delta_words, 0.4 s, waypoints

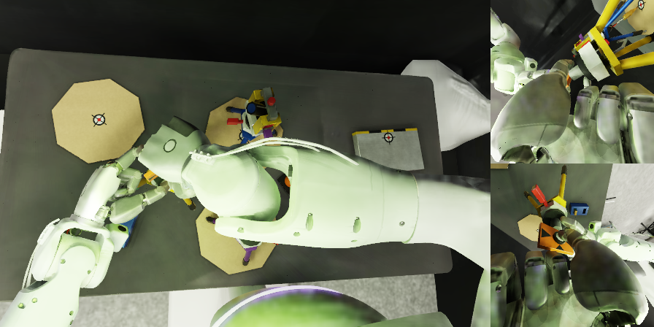R -31 578 84, -5 100 1, 54 4 -84, 11, tips -46 -81 195, -45 -99 194, -29 -73 101, -9 -77 96, 11 -85 87. L -36 623 88, 92 20 34, -36 7 93, 40, tips -48 72 197, -47 120 196, -23 80 98, -2 81 92, 15 86 84. Camera 857, 19 97 16, 98 -19 0

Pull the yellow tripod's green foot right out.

R right 0 close 11i500500500 L left 8 down 2 near 4 tipaway 0 open 5
